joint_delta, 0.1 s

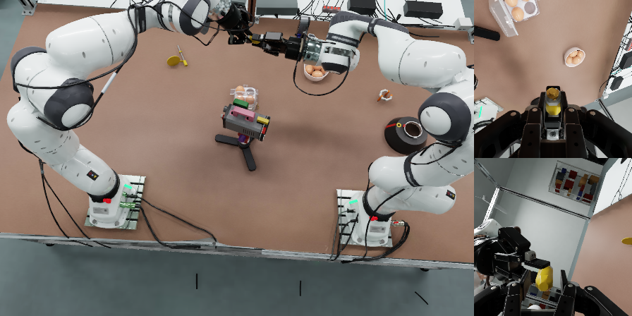R joints -25 7 60 -126 120 126 -70, 478 -15 413, 19 98 1, 30 -5 -95, 46. L joints -30 4 -13 -104 -24 136 -104, 480 8 421, 16 -53 -83, 93 -20 30, 22. Camera -302 10 1276, 36 1 -93, 6 -100 1

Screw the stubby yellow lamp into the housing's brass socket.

R500495499499504501505460 L500500500500500500500478
